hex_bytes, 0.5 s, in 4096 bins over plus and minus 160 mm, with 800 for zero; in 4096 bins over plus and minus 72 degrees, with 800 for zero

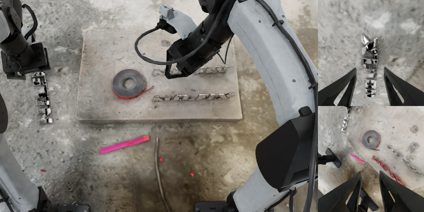R 68 538 307, -41 91 -7, 65 35 67, 40. L -308 707 379, -2 100 3, 95 1 30, 61. Camera 700, 6 93 38, 100 -6 0

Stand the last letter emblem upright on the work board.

8008008008008008009787FE80384B7F98067FF5F0
